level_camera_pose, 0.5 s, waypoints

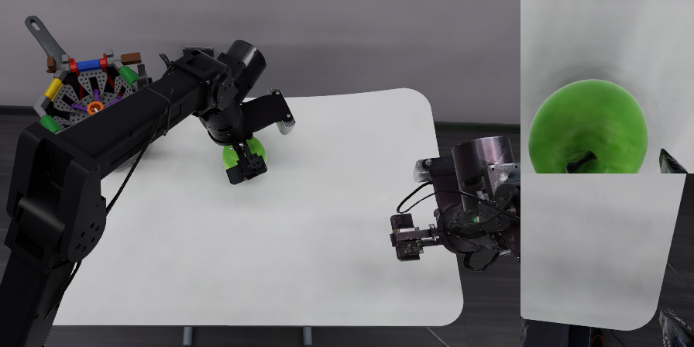R 261 689 220, -4 98 20, 99 2 13, 87. L -22 772 403, 19 98 7, 36 0 -93, 86. Camera 841, 1 91 42, 100 -2 0
R565672305496598520599502513087 L494693351519598507536500407086

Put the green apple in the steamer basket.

R565672305496598520599502513088 L496700351519598507536500407088
